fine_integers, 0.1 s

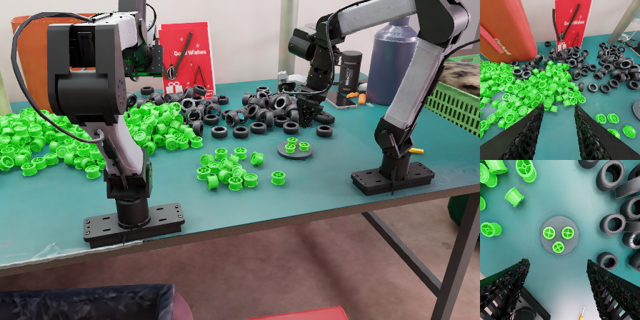R 212 -171 110, 11 17 -98, 84 -54 0, 84. L 304 228 243, 78 -21 -59, -27 -96 0, 47. Camera -727 307 547, 84 -26 -48, -30 -96 0
21249,-17058,10972,-26622,-14473,-2774,8439,30378,22751,24332,26742,-3647,13630,4720

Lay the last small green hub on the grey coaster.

21002,-17195,12256,-26560,-14467,-2704,8469,30381,22749,24348,26740,-3647,13634,4830
